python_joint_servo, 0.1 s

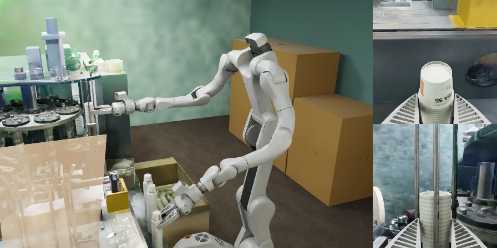R joints -53 -29 -8 -74 26 2 6, 681 -361 500, 100 8 0, 8 -99 7, 43. L joints 77 35 18 -86 -40 14 13, 465 324 156, 82 0 -58, 0 -100 1, 49. Base. Camera 756 1666 1132, -28 -90 -34, -95 30 0
right.servo_j([-0.933, -0.513, -0.132, -1.291, 0.461, 0.028, 0.100])
right.gripper.move(0.043)
left.servo_j([1.343, 0.607, 0.313, -1.500, -0.705, 0.244, 0.221])
left.gripper.move(0.049)
base.move(0.000, 0.000, 0.000)

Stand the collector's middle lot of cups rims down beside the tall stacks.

right.gripper.move(0.039)
left.servo_j([1.337, 0.602, 0.317, -1.484, -0.701, 0.236, 0.216])
left.gripper.move(0.047)
